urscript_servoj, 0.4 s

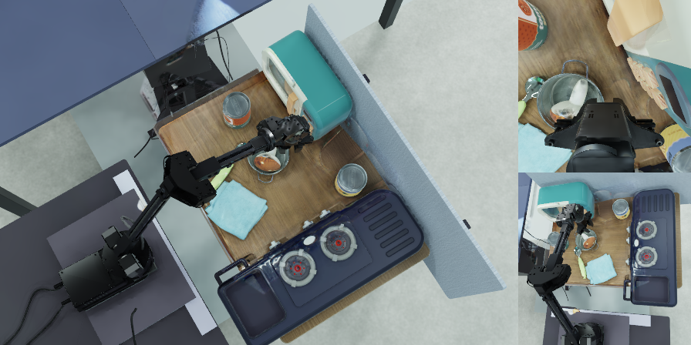R joints 5 39 -17 5 69 -64, 438 52 57, 0 1 -100, 92 -39 -1, 21. Camera 174 -282 1475, 12 21 -97, 88 -48 0
servoj([0.0958, 0.6727, -0.3043, 0.0831, 1.2065, -1.1180])
rq_move(146)

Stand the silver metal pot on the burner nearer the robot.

servoj([0.0964, 0.6597, -0.2413, 0.0816, 1.1562, -1.1615])
rq_move(138)
